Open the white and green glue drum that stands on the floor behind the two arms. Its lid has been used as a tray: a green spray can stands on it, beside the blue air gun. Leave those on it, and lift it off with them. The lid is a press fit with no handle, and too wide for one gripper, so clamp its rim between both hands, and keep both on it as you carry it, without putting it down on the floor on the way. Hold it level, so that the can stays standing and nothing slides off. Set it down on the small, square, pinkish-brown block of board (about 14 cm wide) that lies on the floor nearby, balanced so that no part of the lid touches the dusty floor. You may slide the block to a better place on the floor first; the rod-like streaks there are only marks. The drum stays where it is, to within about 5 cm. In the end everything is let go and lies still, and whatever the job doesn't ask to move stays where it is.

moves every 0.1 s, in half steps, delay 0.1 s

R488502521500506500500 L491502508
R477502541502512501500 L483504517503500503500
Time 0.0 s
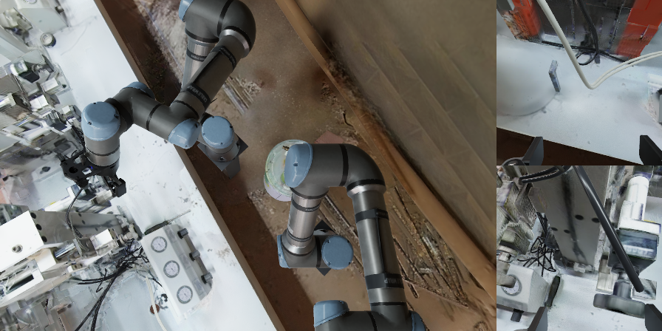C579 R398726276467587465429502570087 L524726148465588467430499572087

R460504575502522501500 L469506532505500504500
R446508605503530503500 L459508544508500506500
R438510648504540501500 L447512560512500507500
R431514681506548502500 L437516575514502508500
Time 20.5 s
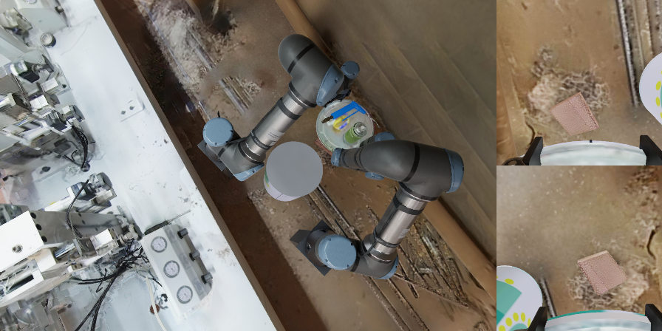C579 R611874402501600492591502541088 L642874339499600508409503458088

R528590513497482500500 L568576578504480501500
R519570502497488500500 L542556559504488501500
R511550496497494500500 L525536546504492501500
R506530489 L511516537
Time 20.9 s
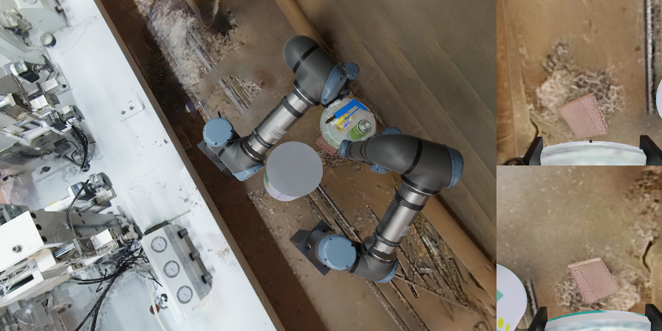C579 R614884406502600492587502549088 L651884346498600508413502450088

R503518487 L503504531
R501510486 L500496528
R501506486 L497492526
R501504486 L497492526
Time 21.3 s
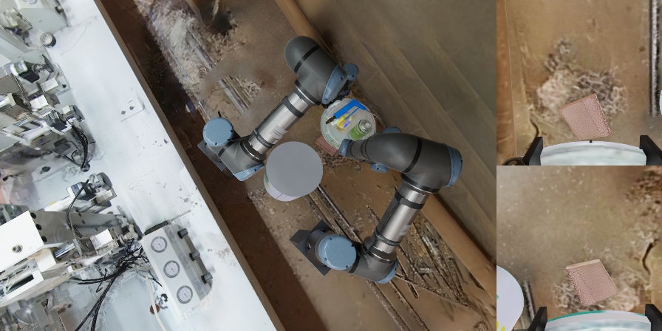C579 R615886407502600492587502550088 L653886347498600508414502449088

R500504484 L497492526
R501504483 L496490525
R501504483 L496490525
R501504483 L496490525
R501504483 L496490525
R501504483 L496490525
R501504483 L496490525
R501504483 L496490525
R501524483 L497510526
R500546484 L497530526
R500576484 L496562527
R500600487 L496584530
R499628489 L496614533
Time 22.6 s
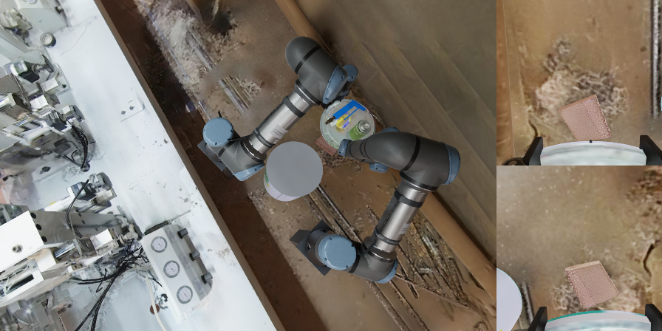C579 R615890407502600493587502550088 L653890347498600508414502449088

R499650492 L497634536
R498670493 L496656537
R497686495 L496670540
R495696496 L495680542
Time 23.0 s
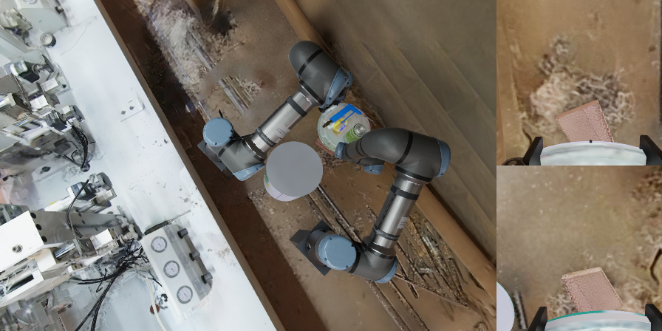C579 R615907408502600493586502550088 L653907348498600508414502449088

R495702496 L493686543
R495704496 L493688543
R494706495 L492688545
R494700495 L493682543
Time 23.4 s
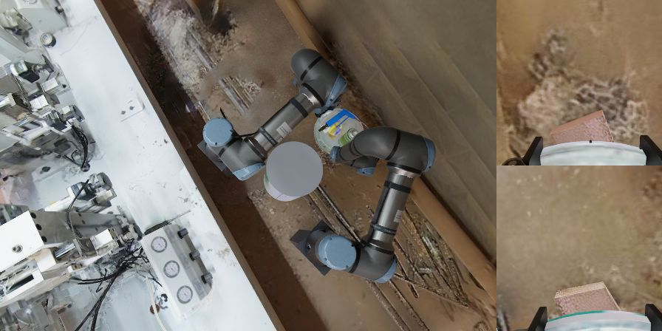C579 R615930409502600493586502550088 L653930350498600508414502449088

R493694492 L493676543506500499500
R495678491 L495658542506500499500
R495662491 L496644540
R495636491 L495620535
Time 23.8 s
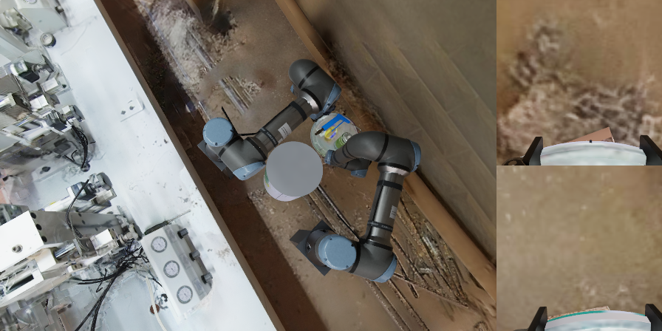C579 R614952410502600493586502550088 L652952351498600508414502449088

R495614491 L497600529
R496588489 L497576526
R496568489 L497556523
R498550490 L498540519503500500500
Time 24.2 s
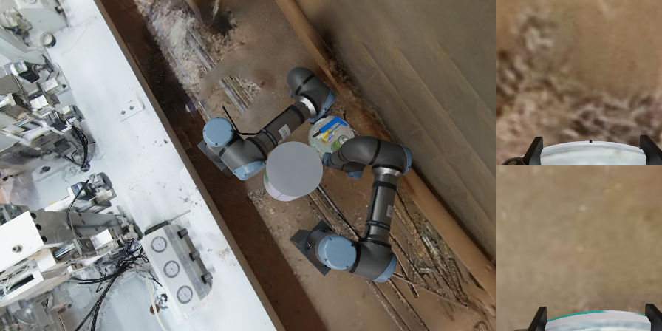C579 R614966411502600493587502550088 L652966352498600508414502449088

R496538492497500500500 L497530516
R497528495 L498522512500500500500
R498522496500498500500 L501518508
R496516499 L502512501
